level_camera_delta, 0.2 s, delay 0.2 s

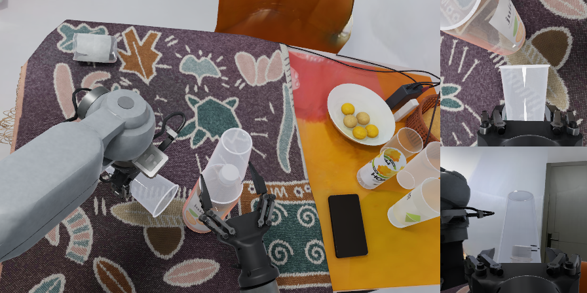R 186 648 312, -36 -22 91, 93 -11 34, 88. L 54 818 348, 22 97 12, -56 22 -79, 64. Camera 865, 23 85 47, 97 -26 0

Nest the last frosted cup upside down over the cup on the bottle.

R554509438499500500501 L505387504538536489495
